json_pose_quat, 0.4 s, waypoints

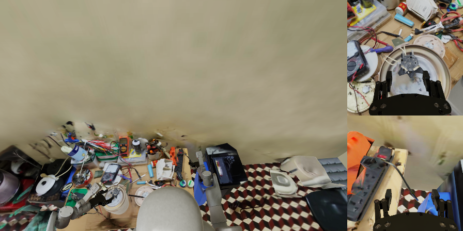R 564 -216 90, 80 14 -58, 16 -99 -2, 69. L 300 371 251, 55 -51 -66, -68 -73 0, 55. Camera -40 -5 1321, 67 -5 -74, -7 -100 0
{"right": {"position": [0.564, -0.216, 0.090], "rotation": [0.047, -0.886, -0.066, -0.457], "gripper": 0.069}, "left": {"position": [0.300, 0.371, 0.251], "rotation": [0.152, 0.846, -0.335, 0.385], "gripper": 0.055}}

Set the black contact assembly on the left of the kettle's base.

{"left": {"position": [0.322, 0.343, 0.232], "rotation": [0.154, 0.844, -0.339, 0.385]}}
